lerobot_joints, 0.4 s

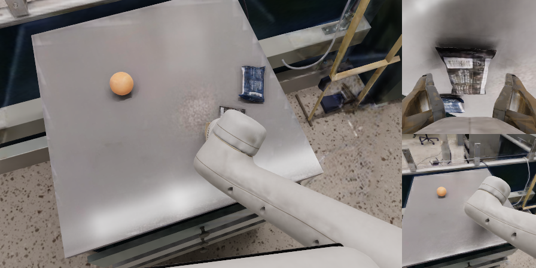R joints -14 -1 54 104 -30 61 -113, 467 -98 23, 49 -13 -86, 26 97 0, 92. Camera 154 4 740, 40 -4 -91, -12 -99 -1
{"j1.pos": -13.6, "j2.pos": -0.6, "j3.pos": 54.2, "j4.pos": 104.4, "j5.pos": -29.9, "j6.pos": 61.0, "j7.pos": -113.2, "grip.pos": 57}

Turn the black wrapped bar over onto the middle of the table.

{"j1.pos": -13.4, "j2.pos": 0.4, "j3.pos": 53.8, "j4.pos": 104.4, "j5.pos": -30.8, "j6.pos": 60.6, "j7.pos": -112.7, "grip.pos": 57}
